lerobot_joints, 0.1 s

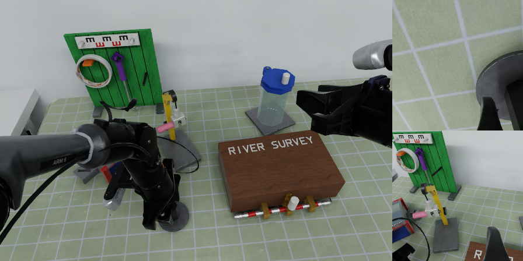R joints 30 62 -45 -3 8 13, 319 -126 310, 80 48 -36, 44 -88 -20, 37. L joints -27 108 -62 -13 46 -99, 286 114 37, -4 -17 -98, 98 -21 -1, 48. Camera 18 34 588, 66 3 -75, -1 -100 -5
{"right_j1.pos": 29.7, "right_j2.pos": 62.2, "right_j3.pos": -45.3, "right_j4.pos": -2.7, "right_j5.pos": 7.8, "right_j6.pos": 12.7, "right_grip.pos": 38, "left_j1.pos": -26.8, "left_j2.pos": 108.1, "left_j3.pos": -62.0, "left_j4.pos": -12.6, "left_j5.pos": 46.4, "left_j6.pos": -99.1, "left_grip.pos": 48}

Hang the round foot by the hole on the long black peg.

{"right_j1.pos": 29.7, "right_j2.pos": 62.2, "right_j3.pos": -45.3, "right_j4.pos": -2.7, "right_j5.pos": 7.8, "right_j6.pos": 12.7, "right_grip.pos": 38, "left_j1.pos": -27.3, "left_j2.pos": 108.3, "left_j3.pos": -62.0, "left_j4.pos": -12.8, "left_j5.pos": 46.1, "left_j6.pos": -99.0, "left_grip.pos": 6}
